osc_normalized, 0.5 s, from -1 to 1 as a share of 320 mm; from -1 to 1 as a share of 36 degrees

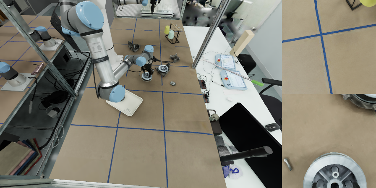R 432 -250 86, 0 0 -100, 85 -52 0, 63. L 476 779 256, 1 1 -100, -18 -98 -1, 87. Camera 406 -1131 1004, -2 57 -82, 100 5 1

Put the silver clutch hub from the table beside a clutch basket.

[-0.002, 0.029, 0.018, 0.000, 0.001, 0.015, 0.49, 0.000, 0.000, 0.000, 0.000, 0.000, 0.000, -0.99]
